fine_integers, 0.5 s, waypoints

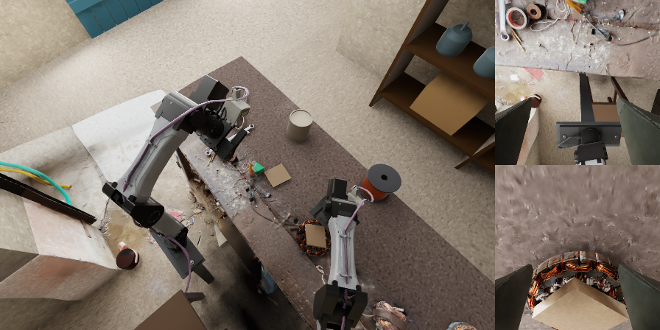R 446 -5 38, 34 -5 -94, -9 -100 2, 87. L 276 357 320, 50 0 -87, 1 -100 0, 87. Camera 33 -31 972, 34 38 -86, 74 -67 0
44554,-487,3766,30563,-1356,5468,8700,27607,35735,31992,30356,130,8052,8700

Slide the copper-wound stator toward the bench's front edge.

38201,1771,2126,30738,-2373,3877,8700,27611,35736,32000,30354,131,8059,8700
